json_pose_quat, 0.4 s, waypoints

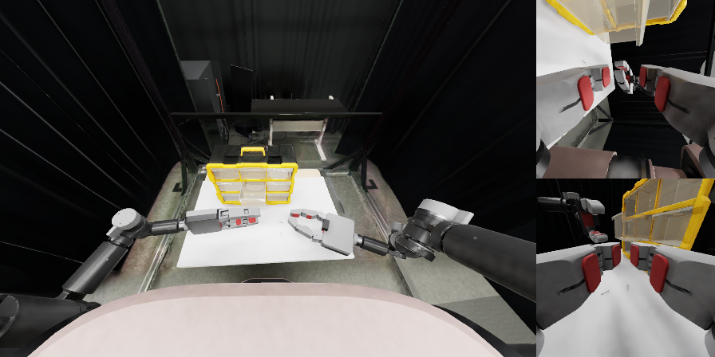R 401 -106 119, 40 92 -5, 92 -40 0, 24. L 379 42 167, 20 -97 -14, -10 -16 98, 60. Base. Camera 78 -1 750, 66 -1 -75, -1 -100 0
{"right": {"position": [0.401, -0.106, 0.119], "rotation": [0.379, -0.606, -0.397, -0.576], "gripper": 0.024}, "left": {"position": [0.379, 0.042, 0.167], "rotation": [0.647, 0.754, 0.026, 0.109], "gripper": 0.060}, "base": [0.000, 0.000, 0.000]}

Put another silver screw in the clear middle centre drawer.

{"right": {"position": [0.421, -0.094, 0.117], "rotation": [0.377, -0.607, -0.394, -0.578]}, "left": {"position": [0.376, 0.035, 0.156], "rotation": [0.649, 0.759, 0.014, 0.054]}}
